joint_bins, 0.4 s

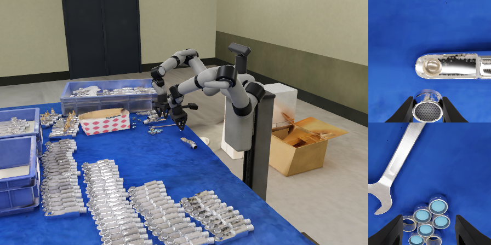R joints 31 127 63 -127 -36 -76 -22, 339 -232 83, -1 0 -100, -52 85 0, 41. L joints 39 163 83 -121 46 -29 -61, 302 -27 85, -24 -12 -96, -9 99 -10, 22. Camera 910 1703 780, -32 -88 -34, -94 34 0

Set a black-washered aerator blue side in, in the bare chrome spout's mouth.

119 131 118 122 122 135 136 118 135 138 151 123 108 146 114 30
